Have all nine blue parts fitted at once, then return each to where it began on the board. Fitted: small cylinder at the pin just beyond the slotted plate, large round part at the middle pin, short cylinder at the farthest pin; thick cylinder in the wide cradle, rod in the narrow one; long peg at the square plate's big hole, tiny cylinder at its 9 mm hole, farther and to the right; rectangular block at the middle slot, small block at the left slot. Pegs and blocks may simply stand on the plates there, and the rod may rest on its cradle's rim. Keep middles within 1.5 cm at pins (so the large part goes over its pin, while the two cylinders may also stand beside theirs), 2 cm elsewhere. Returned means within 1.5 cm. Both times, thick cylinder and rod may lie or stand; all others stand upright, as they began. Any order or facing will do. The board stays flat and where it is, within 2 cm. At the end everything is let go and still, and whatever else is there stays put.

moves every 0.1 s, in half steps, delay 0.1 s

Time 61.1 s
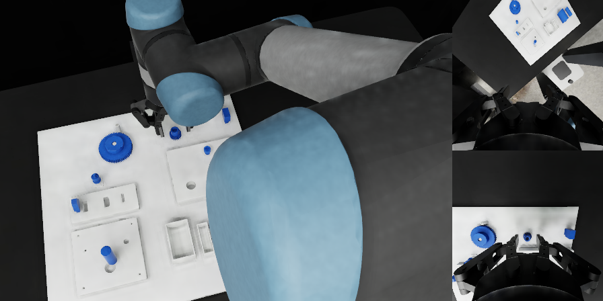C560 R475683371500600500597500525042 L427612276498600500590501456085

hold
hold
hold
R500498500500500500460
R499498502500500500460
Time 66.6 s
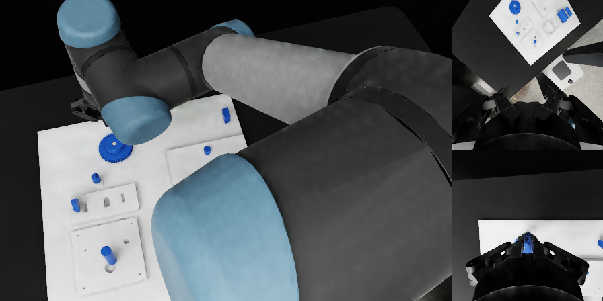C560 R449678372490598515596506526014 L427612276498600500590501456085

R498506504498500499490
R497506505496500498490
R497502505
R497504505492500494490
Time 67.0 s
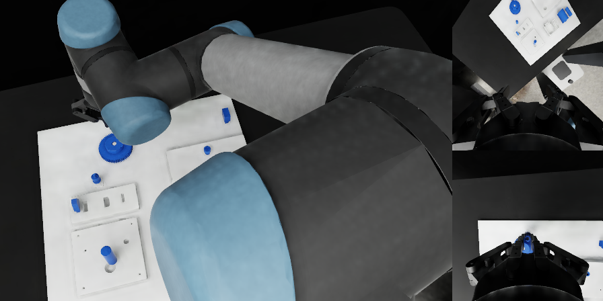C560 R448678372490599514596506526014 L427612276498600500590501456085

R498504504488500492490
R498504504486500492490
R498506504486500492490
R498506504484500491490
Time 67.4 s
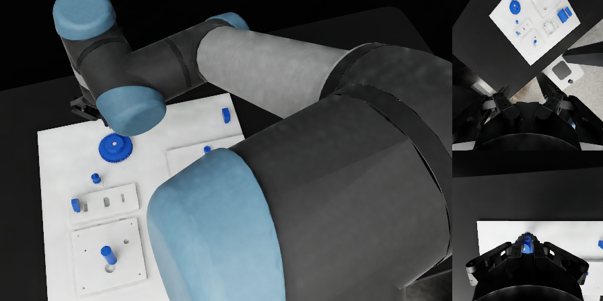C560 R448678372493599510597504525014 L427612276498600500590501456085

R498506504486500492490
R499508502487500490490
R499508502485500489490
R499506502487500490490
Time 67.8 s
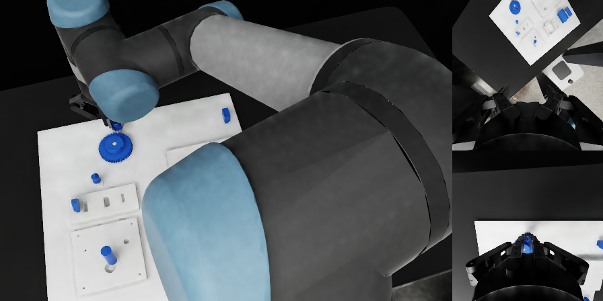C560 R448679373497600505597502525014 L427612276498600500590501456085

R497504501490500493490
R497502501494500495490
hold
hold
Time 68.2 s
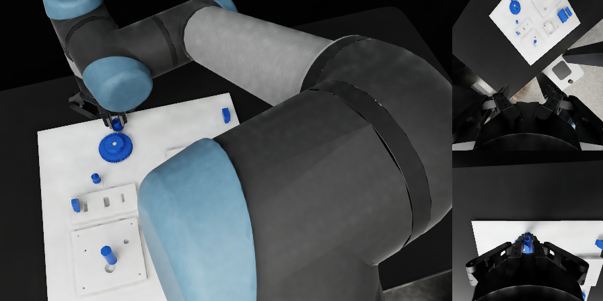C560 R448680373500600500597500525014 L427612276498600500590501456085

hold
R498504499500494500490
R500508500500488500490
R500508500500478500490
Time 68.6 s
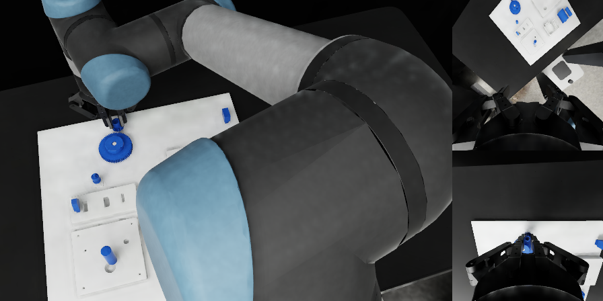C560 R448680373500600500597500526014 L427612276498600500590501456085

R500508500500470500490
R500508500502464501490
R500506500502460501490
R500506500502458501490
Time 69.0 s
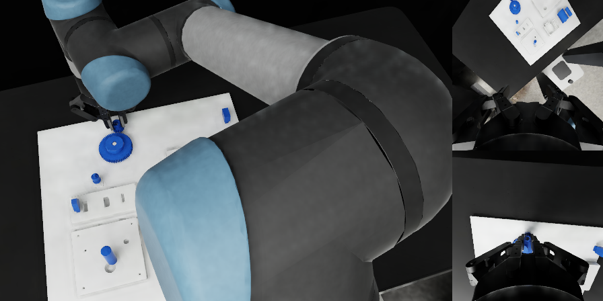C560 R448681373500600499593500536014 L427612276498600500590501456085

R500508500500458500490
R501508498500460500490
R501510498500464500490
R500508500500470500490
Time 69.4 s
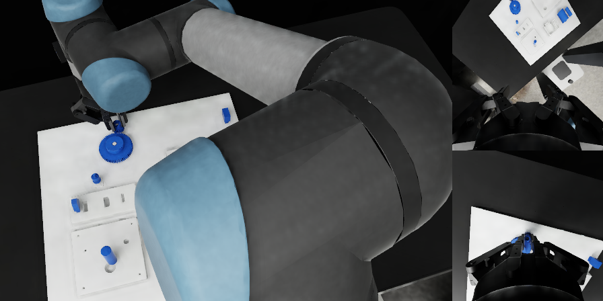C560 R448682373501600500586500551014 L427612276498600500590501456085

R500508500499478502490
R500508500499486502490
R500506500499492502490
R500504500502496501514
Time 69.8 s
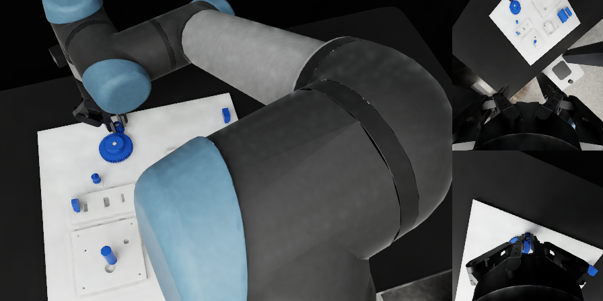C560 R448682373500600499580500560014 L427612276498600500590501456085

R502502501502498501514
R502502501502498501514
R502502501500498500514
R501500498500498500513
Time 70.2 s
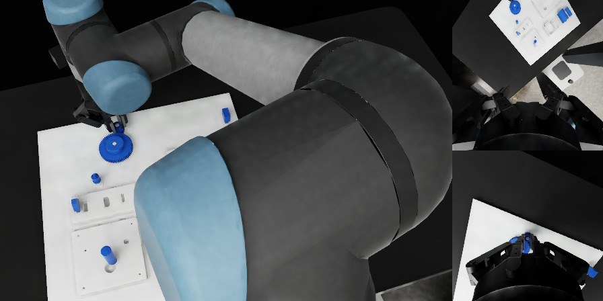C560 R448683373500600500579500561021 L427612276498600500590501456085

hold
hold
hold
hold
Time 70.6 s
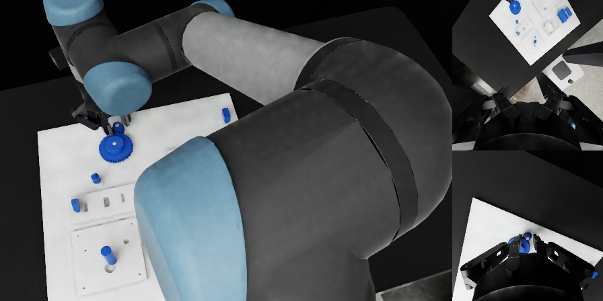C560 R448683373500600500579500561028 L427612276498600500590501456085

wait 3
R499486502
R499474502
R499462502
R499454502
R499460502
R499470502
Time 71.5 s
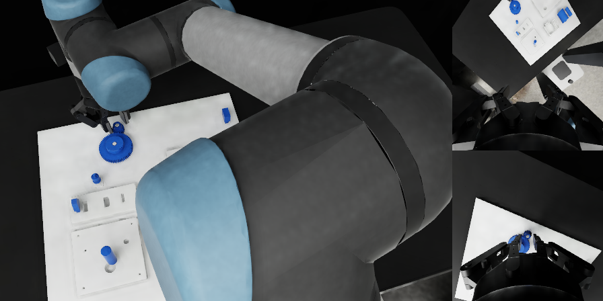C560 R448680373500600499579500561028 L427612276498600500590501456085

R499480502
R499488502
R498492504
R499496502
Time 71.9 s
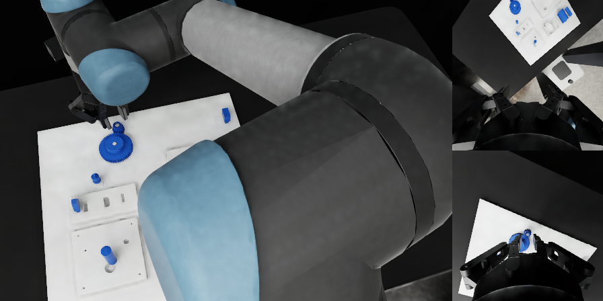C560 R448677373500600499579500561028 L427612276498600500590501456085

hold
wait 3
R533502511500508500500
R608498532500526500500
R708496549500548500500
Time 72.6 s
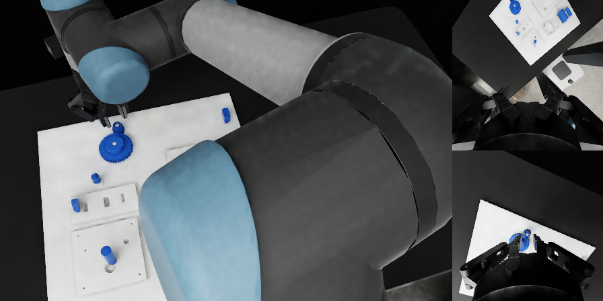C560 R449677373500600500580500561028 L427612276498600500590501456085

R695496545500544500500
R754494542500558500500
R770496525500562500500
R718498514500550500500
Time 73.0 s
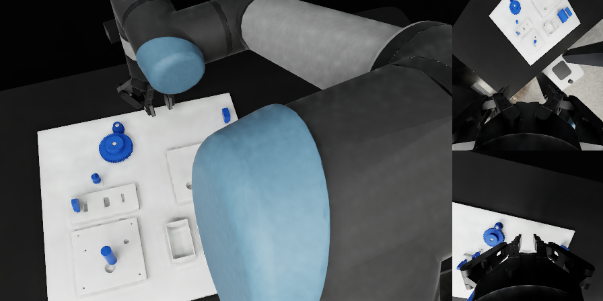C560 R472676379500600500590500544028 L427612276498600500590501456085

R685500504500542500500
R620500498500528500500
R574502497500518500500
R541502497500510500500
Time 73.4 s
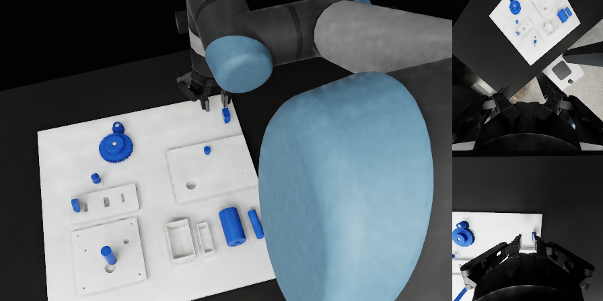C560 R496675381500600500596500527028 L427612276498600500590501456085

R521502498
R512502499
R507502499
R504502500
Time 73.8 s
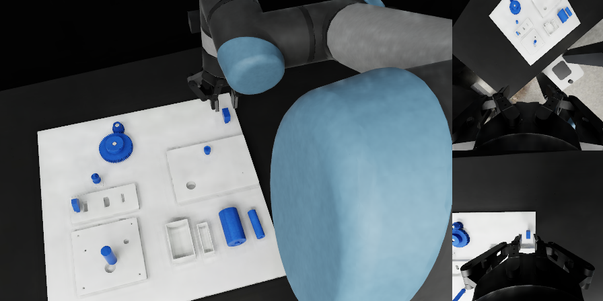C560 R499675380500600500597500524028 L427612276498600500590501456085

hold
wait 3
R498516499
R498546499
R499562497
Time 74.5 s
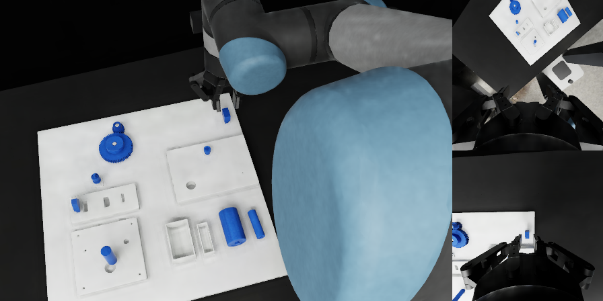C560 R500676381500600500597500524028 L427612276498600500590501456085

R499558497
R500546496
R500530496
R500520496
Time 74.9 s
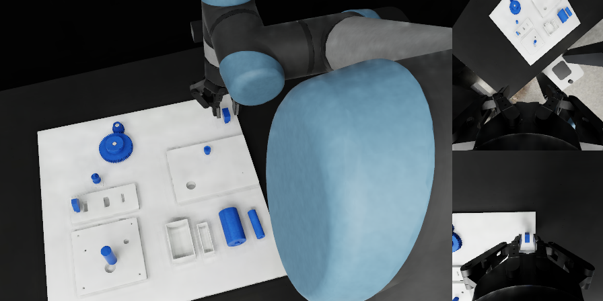C560 R500681381500600501597500524028 L427612276498600500590501456085

R499514497
R499510497
R499508497
R499506497
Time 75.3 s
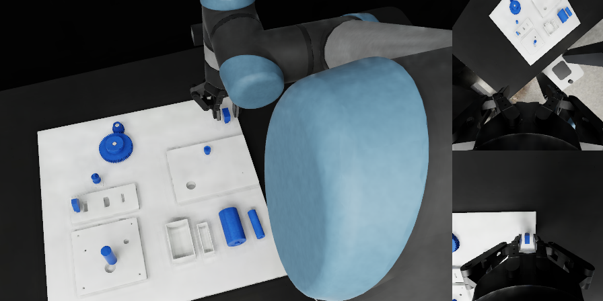C560 R500683380500600500597500524028 L427612276498600500590501456085

hold
hold
hold
hold
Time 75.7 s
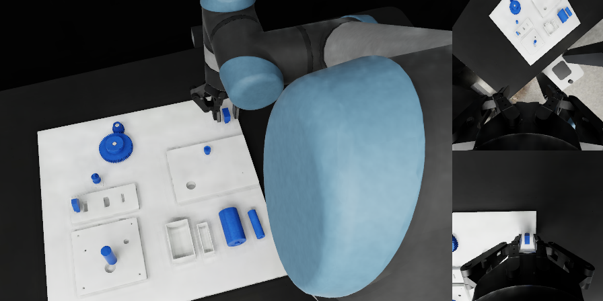C560 R500684380500600500597500524028 L427612276498600500590501456085

hold
R498498499500500500472
R498498499500500500472
R500498500500500500472
hold
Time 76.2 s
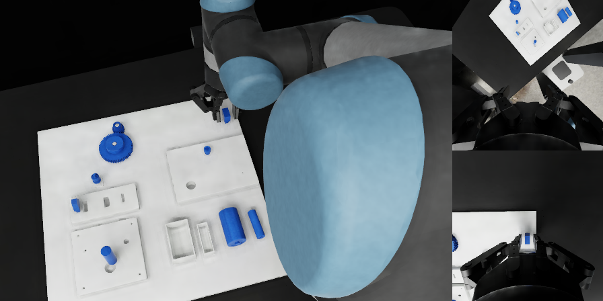C560 R500684380500600500597500524024 L427612276498600500590501456085

R500498500500500500481
R499498502500500500489
R499498502500500500489
R499498502500500500489
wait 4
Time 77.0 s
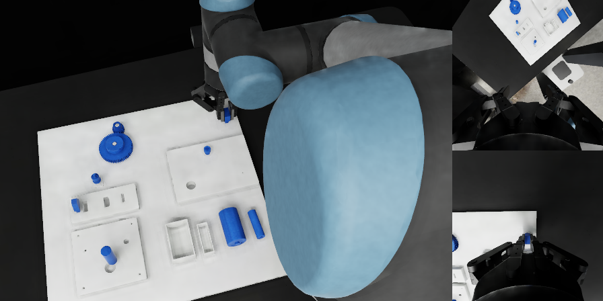C560 R500683380500600500597500524011 L427612276498600500590501456085

R500488500
R500476500
R500464500
R500456500
R500450500
R500456500
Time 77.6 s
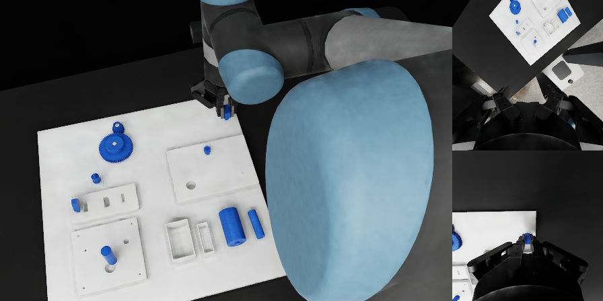C560 R500680380500600499597500524011 L427612276498600500590501456085

R500468500
R500478500
R500486500
R500492500
